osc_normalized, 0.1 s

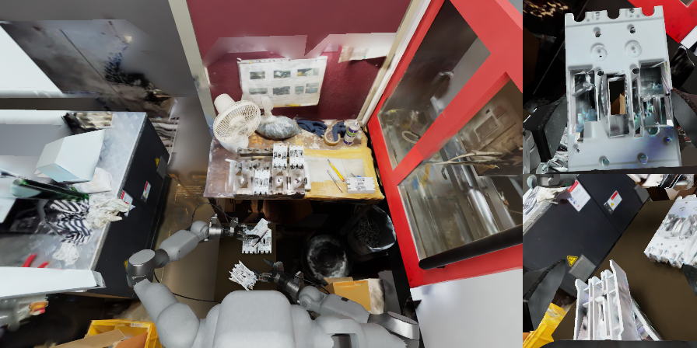R 284 22 -91, 52 78 -36, 54 -62 -57, 96. L 434 26 -59, 0 -98 -19, -74 -13 66, 74. Camera 65 -26 1229, 49 3 -87, 1 -100 -2

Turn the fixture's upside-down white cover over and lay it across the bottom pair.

[-0.043, 0.062, -0.024, -0.204, 0.004, 0.063, -0.94, 0.027, 0.007, -0.024, 0.154, -0.118, -0.084, 0.33]
